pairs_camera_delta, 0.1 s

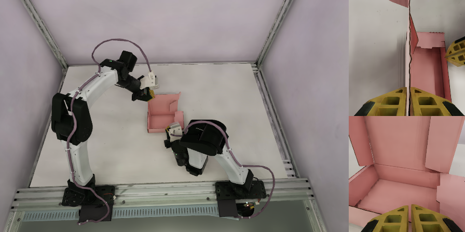R -21 55 967, -32 -72 62, 95 -27 17, 0. L -98 -84 914, 64 38 66, 5 85 -53, 1. Camera 900, 1 -53 -85

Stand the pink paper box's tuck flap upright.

R: position x=+0 y=-2 z=-5 rotation rx=+0.1 ry=+0.0 rz=-0.2 | L: position x=+0 y=-1 z=+1 rotation rx=+0.2 ry=-0.2 rz=-0.1 grip=-1
